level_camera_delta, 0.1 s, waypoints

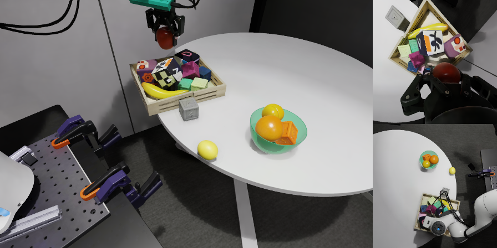R -74 340 762, -2 100 2, -89 -3 46, 72. Camera 498, 0 71 70, 100 -1 0

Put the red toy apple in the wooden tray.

R502508510498507498460
